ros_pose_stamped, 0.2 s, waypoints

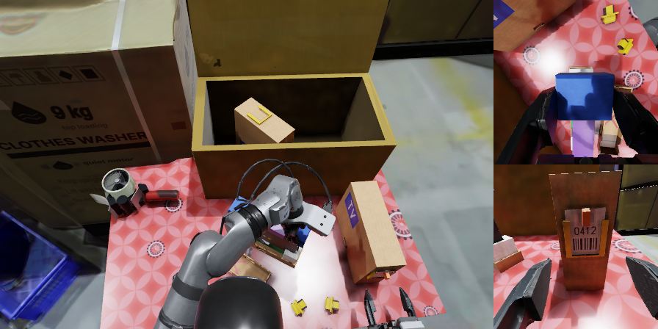R 149 -337 99, 100 6 0, 6 -100 -1, 79. L 271 -127 195, -15 -31 -94, -87 48 -2, 52. Camera 3 0 899, 55 1 -83, 0 -100 0
right_pose: {position: {x: 0.1487, y: -0.3374, z: 0.0990}, orientation: {x: -0.708, y: -0.019, z: -0.706, w: 0.027}}
right_gripper: {position: 0.0790}
left_pose: {position: {x: 0.2705, y: -0.1266, z: 0.1948}, orientation: {x: 0.498, y: -0.849, z: 0.098, w: 0.144}}
left_gripper: {position: 0.0524}

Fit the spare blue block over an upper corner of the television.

right_pose: {position: {x: 0.1486, y: -0.3374, z: 0.0990}, orientation: {x: -0.708, y: -0.019, z: -0.706, w: 0.027}}
right_gripper: {position: 0.0797}
left_pose: {position: {x: 0.2687, y: -0.1265, z: 0.1901}, orientation: {x: 0.498, y: -0.850, z: 0.092, w: 0.146}}
left_gripper: {position: 0.0117}
